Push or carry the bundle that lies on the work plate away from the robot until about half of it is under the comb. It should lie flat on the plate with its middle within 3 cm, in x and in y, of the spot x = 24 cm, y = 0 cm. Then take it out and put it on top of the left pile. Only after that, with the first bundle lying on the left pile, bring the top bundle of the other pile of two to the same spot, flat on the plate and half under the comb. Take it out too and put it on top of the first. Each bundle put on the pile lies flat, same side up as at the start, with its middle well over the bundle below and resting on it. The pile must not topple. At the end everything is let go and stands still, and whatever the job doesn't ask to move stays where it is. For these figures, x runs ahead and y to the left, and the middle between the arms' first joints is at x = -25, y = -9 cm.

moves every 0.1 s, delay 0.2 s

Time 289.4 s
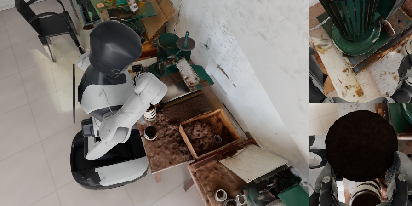C558 R476778459484580559597501525083e497667371 L480754524579559484480500402121e378756492

R511529491501505501490
R510520492501504500490
R505508498e512513494
R501500502e509508494
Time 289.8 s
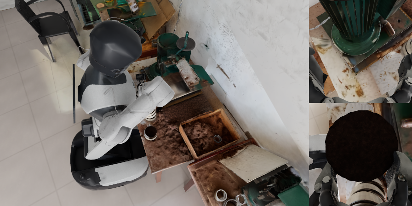C558 R480792455488579560599503517083e505677374 L480754524579559484480500402121e378756492

R499495506
R500495505
R501495505
R501495506
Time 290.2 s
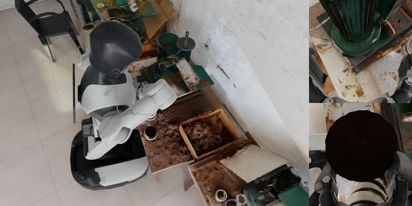C558 R480793454488580559599503516083e507679373 L480754524579559484480500402121e378756492

R501496504
R501498503
R501499502
R501499501
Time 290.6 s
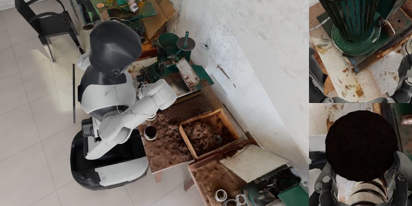C558 R480792455488579560599502517083e507679373 L480754524579559484480500402121e378756492

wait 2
R500504500
R500507499
R500509498
R500509498e509513497
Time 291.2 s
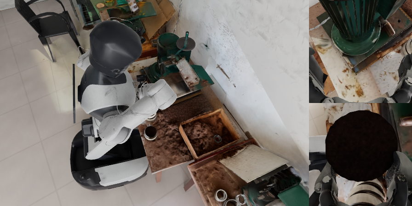C558 R480793455488578561599502517083e507680373 L480754524579559484480500402121e378756492

R500509499e511515495
R498508499
R498506500
R499504499
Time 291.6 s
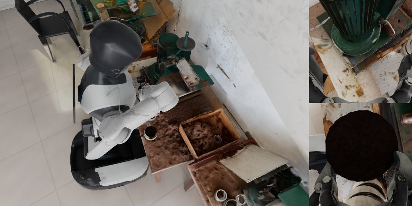C558 R480796455488578561599502517083e510684373 L480754524579559484480500402121e378756492

R500502499e504505498
R499502499e503504497
hold
hold
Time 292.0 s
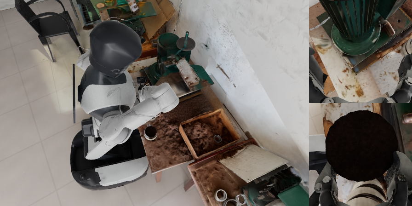C558 R480797455488578561599502517082e510685372 L480754524579559484480500402121e378756492

hold
R500501499500500500527
R500501499500500500527
R500501499500500500522
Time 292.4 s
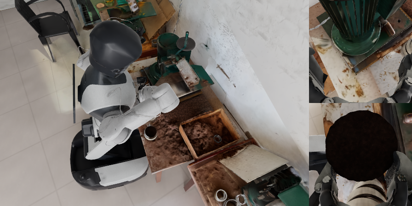C558 R480797455488578561599502517086e511685372 L480754524579559484480500402121e378756492

R500500499500500500505
hold
hold
hold
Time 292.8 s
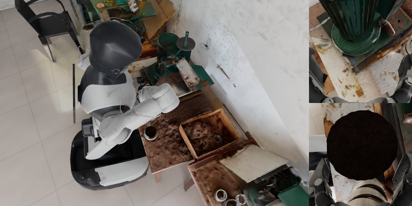C558 R480797455488578561599502517108e510684372 L480754524579559484480500402121e378756492

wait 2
R497481508500499500500
R493462515500498500500
R487451522501495499500
R483453521501493499500
R490471514501496499500e498492494
R498489506e503501495
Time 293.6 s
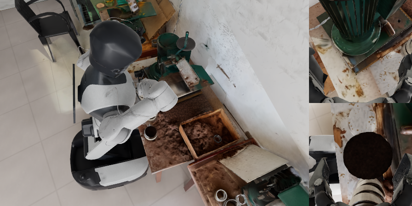C558 R475781461484579559597502523108e508678370 L480754524579559484480500402121e378756492

R499498501
hold
hold
hold
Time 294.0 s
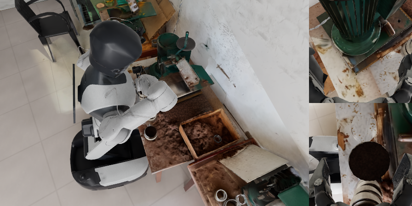C558 R475779462485579559597501524108e507677369 L480754524579559484480500402121e378756492

hold
hold
hold
hold
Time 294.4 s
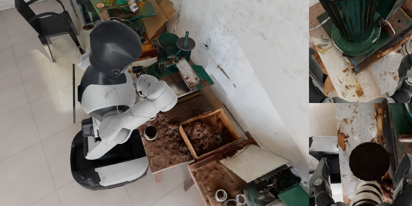C558 R474778462484579559597501524108e507677369 L480754524579559484480500402121e378756492

hold
hold
hold
hold
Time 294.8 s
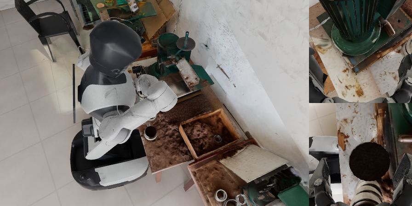C558 R474778462484579559597501524108e507677369 L480754524579559484480500402121e378756492

hold
hold
hold
hold
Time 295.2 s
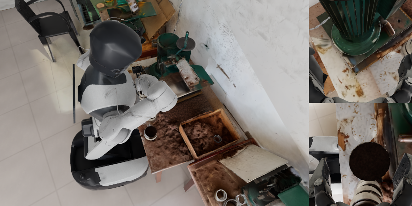C558 R474778462484579559597501524108e507677369 L480754524579559484480500402121e378756492

done
